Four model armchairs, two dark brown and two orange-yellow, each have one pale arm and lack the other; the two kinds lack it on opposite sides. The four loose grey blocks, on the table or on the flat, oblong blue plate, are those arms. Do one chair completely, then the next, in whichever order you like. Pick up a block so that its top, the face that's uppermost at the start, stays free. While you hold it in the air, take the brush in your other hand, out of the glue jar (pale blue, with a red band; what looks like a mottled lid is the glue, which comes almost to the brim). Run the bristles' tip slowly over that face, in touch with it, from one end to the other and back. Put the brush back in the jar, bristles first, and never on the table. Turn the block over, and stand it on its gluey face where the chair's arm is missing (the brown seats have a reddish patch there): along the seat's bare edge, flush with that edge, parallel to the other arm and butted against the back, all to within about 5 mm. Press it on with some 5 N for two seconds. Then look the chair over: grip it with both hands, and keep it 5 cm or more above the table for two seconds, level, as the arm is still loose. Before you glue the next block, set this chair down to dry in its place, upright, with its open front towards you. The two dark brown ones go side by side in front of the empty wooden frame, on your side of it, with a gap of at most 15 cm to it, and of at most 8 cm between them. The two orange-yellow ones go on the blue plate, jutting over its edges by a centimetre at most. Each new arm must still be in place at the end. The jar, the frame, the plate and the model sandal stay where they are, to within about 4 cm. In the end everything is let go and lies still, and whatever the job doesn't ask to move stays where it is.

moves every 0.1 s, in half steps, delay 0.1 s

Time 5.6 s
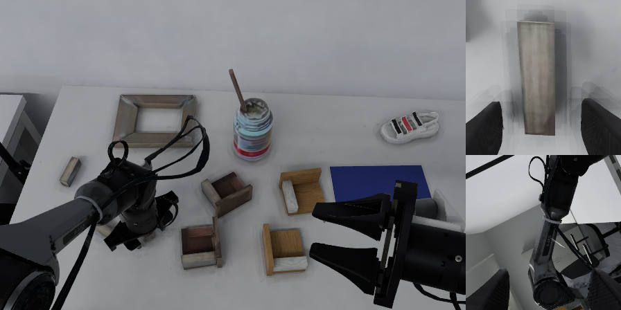C556 R526599295408521533503588452047 L465687330494600505575501566047

R490456461505484514500 L491514491496498502460
R490456461505484514500 L491514491496498502460
R490456461505484512500 L491514491496498502468
R490456461505484512500 L491514491496498502485
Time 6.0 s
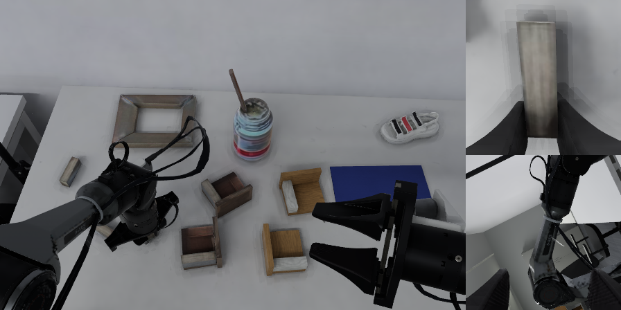C556 R526599295408521533503588452047 L465687330494600506575501566016

R490456461505484514500 L491512491496498502485
R490456461505484514500 L491512491496498502485
R490456461505484512500 L493500490
R490456461505484512500 L494488492
R490456461505484514500 L505468490498498496490
R490456461505484514500 L519448489499498490490
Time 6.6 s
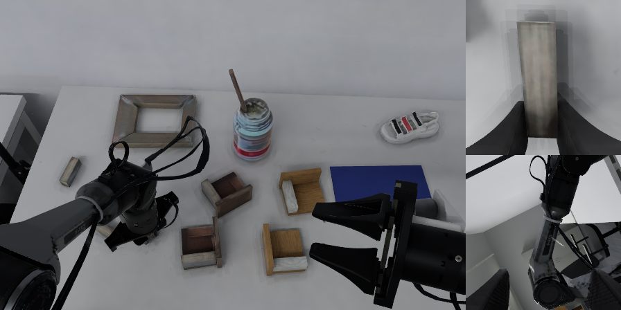C556 R526599295408521533502588452047 L465686330494600505575501567016

R490456461505484512500 L553428483504500474490
R490456461505484512500 L582418473506502462490
R490456461505484514500 L612408463509506447490
R490456461505484514500 L630404456512506437490
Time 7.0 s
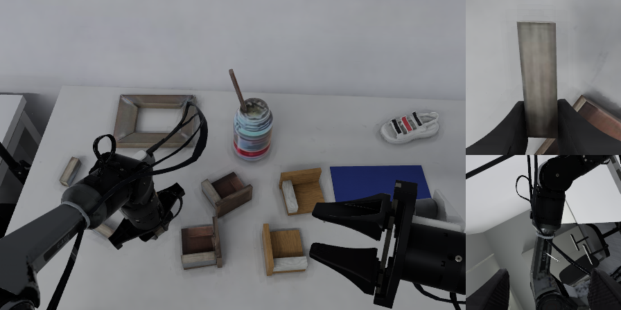C556 R526599295408521533502588452047 L473675328508599508573489567016

R490456461505484512500 L635394452514506431490
R490456461505484512500 L633388448514506429490
R490456461505484514500 L623380446514504427490
R490456461505484514500 L615372445514504427490
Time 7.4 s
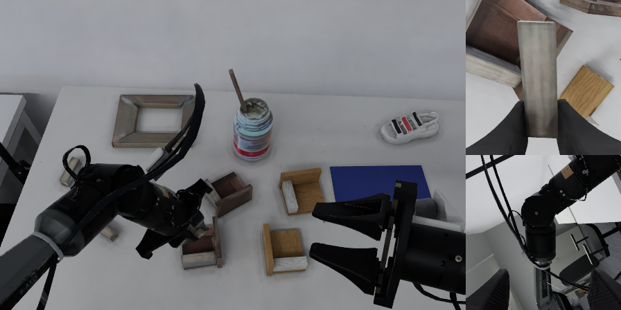C556 R526599295408521533502588452047 L493658319542590514567459562016

R490456461505484512500 L601364442514504427490
R490456461505484512500 L590356440512504427490
R490456461505484514500 L574350437512504427490
R490456461505484514500 L564346436510504427490
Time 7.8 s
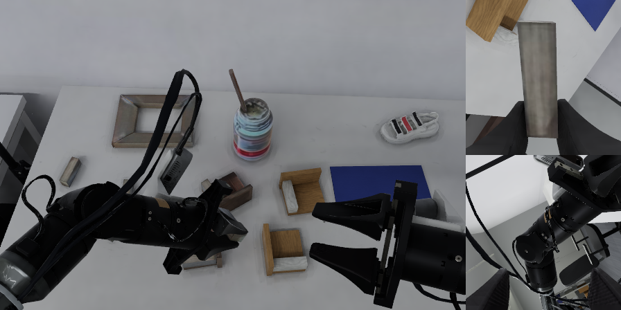C556 R526599295408521533502588452047 L510634307575563518547429553016

R490456461505484512500 L548344431508504427490
R490456461505484512500 L536342430506504428490
R490456461505484514500 L520354435504502434490
R490456461505484514500 L509366443500502438490
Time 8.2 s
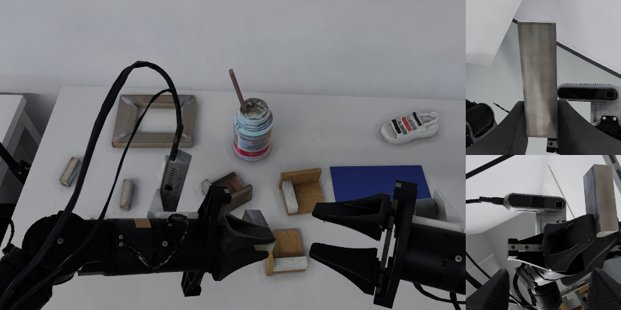C556 R526599295408521533502588452047 L516613296592536517525414545016

R490456461505484512500 L502400462497500452490
R490456461505484512500 L501428478496500464490
R490456461505484514500 L502460496493498476490
R490456461505484514500 L504480506491496485490
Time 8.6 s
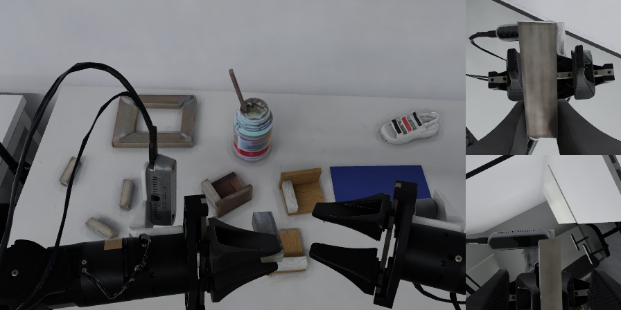C556 R526599295408521533502588452047 L515597287598513516505409541016

R490456461505484512500 L507490512489496491490
R490456461505484512500 L507492514490498493490
R490456461505484514500 L507492512490498493490
R490456461505484514500 L507492512490498493490
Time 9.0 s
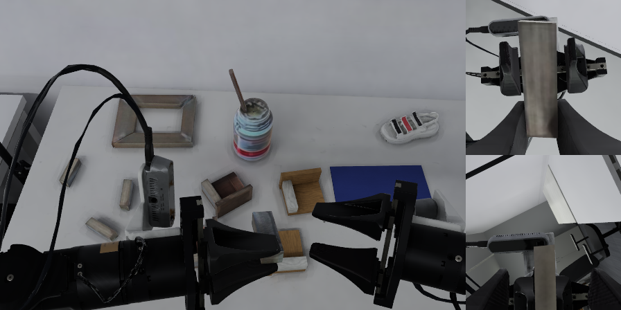C556 R526599295408521533502588452047 L515597287598512516504409541016

R490456461505484512500 L507492512490498493490
R490456461505484512500 L507492512490498493490
R490456461505484514500 L507492512490498493490
R490456461505484514500 L507492512492498493490
R490456461505484512500 L507496512492498495490
R490456461505484512500 L505500510
R490456461505484514500 L504504508
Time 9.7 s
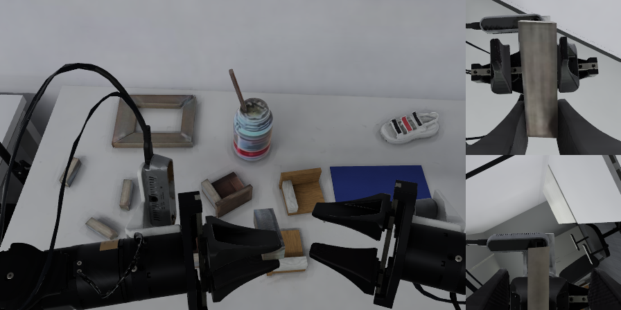C556 R526599295408521533502588452047 L516595288598509517501410544016

R490456461505484514500 L504504508
R490456461505484512500 L504504508
R490456461505484512500 L504504506
R490456461505484514500 L504504506
R490456461505484514500 L504504506
R490456461505484512500 L504504506
R490456461505484512500 L504504506
R490456461505484512500 L504504506
R490456461505484512500 L504502504
R490456461505484514500 L502502504
R490456461505484514500 L502502504
R490458461505484512500 L502502502
R482450463505480514500 L502502504
R474444464507478518500 L502502502
R458440465507474520500 L502502502
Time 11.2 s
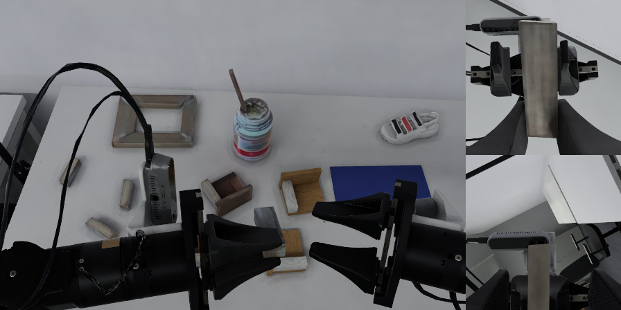C556 R526598295408520532503588452047 L516595288598509517501410544016

R448436463507472522500 L502502502
R446440469505476520500 L502502502
R450446473505480518500 L502502502
R462448472505484516500 L502502502
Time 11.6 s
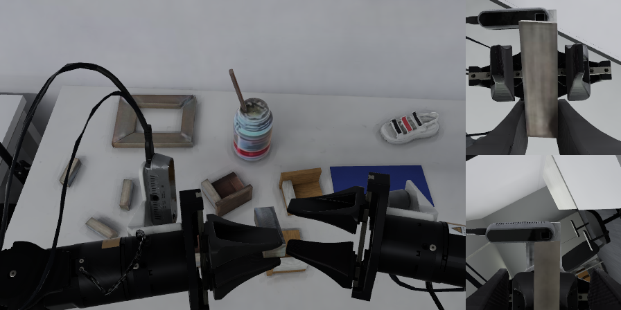C556 R518597295405518526503587452047 L516595288598509517501410544016

R472448470507486516500
R482448465507486516500
R490446463507486516500
R494446460507484516460
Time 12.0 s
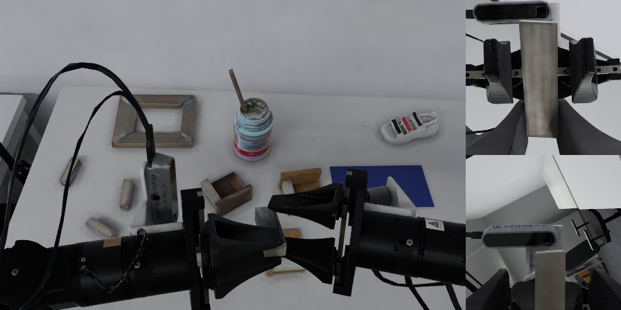C556 R515598296405518526503588452047 L516596288598509517501411545016

R494446460507484516460
R494448460507484516468
R496446460507484516485
R496446460505484516485
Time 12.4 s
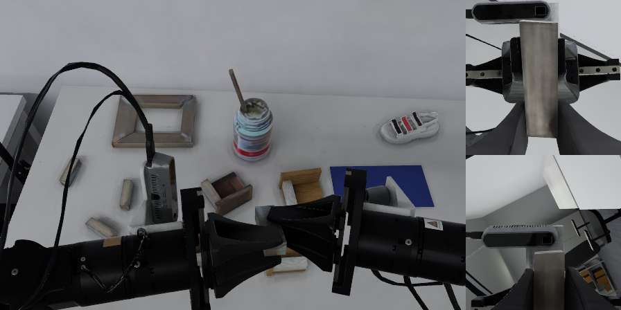C556 R515598296405518526503588452016 L516596289598509517500411545016

R494448460505484514485
R496448460505484514490 L502500500500500500531
R496446460505486516490 L502502500500500500531
R496446460505484516490 L500502500502500500524
R496448460505484516490 L500500500502500500505
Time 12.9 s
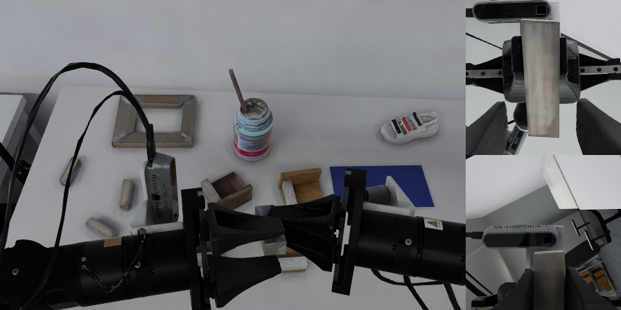C556 R515598297405518527503588452016 L516595288598509517500411545045

R495448458505484514490
R496448460505484514490
R496448460505484514490
R496448460505484514490 L490502499
R496448460505486514490 L482502497498502500500
R496448460505486514490 L464502500504500504500
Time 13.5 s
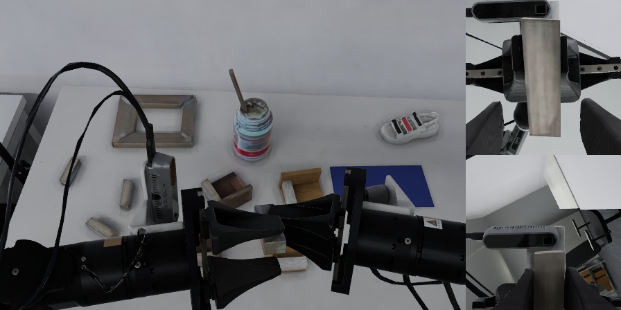C556 R515597297405517527502588453016 L516596289598509518500411545046

R496456462505486514490 L452500499508500503500
R500476474498494508490 L445500511527494512500
R503496484492500504490 L444506528541490521500
R515530513482520497490 L445520555560484538515
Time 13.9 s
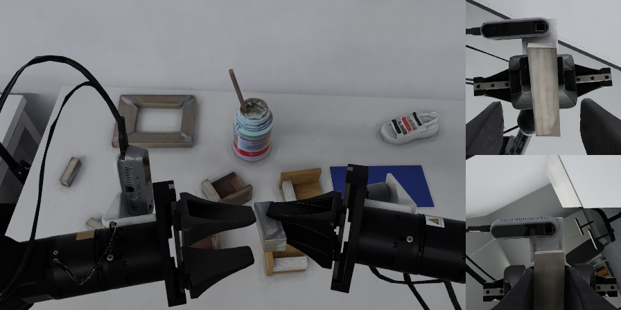C556 R515596297405516528501587451016 L507597293597513522504407536046

R526558538475536492490 L447524577573482548515
R552582567473558492490 L440528592580482559507
R571594584473574492490 L432528602582480563500
R594580586486582497490 L421530609576482567500
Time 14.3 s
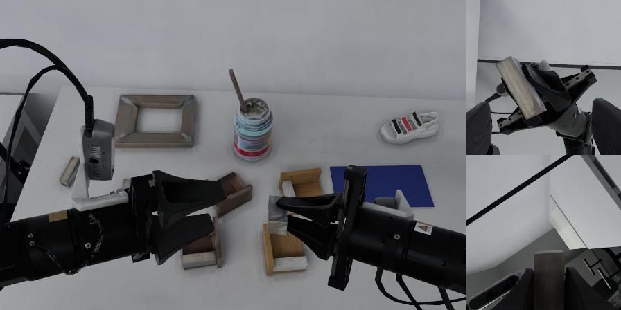C556 R520610307417528548493580440016 L499600303590525536526404502060

R607562586498586504490 L415526611575484572500
R610526569517580513490 L427516621568490564500
R614498557531574520490 L444510624564498556500
R598456528548558531490 L477506640555504541500
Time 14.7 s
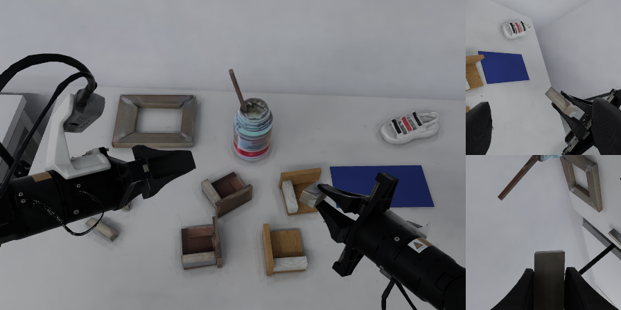C556 R538625322450532580464576447016 L488606320576538552559425470060

R583428507560544538490 L501508648550508527500
R557408482565526540490 L520516655545510519500
R538400466567512542490 L533522650543510515500
R520410461556500533490 L541536644541510515500
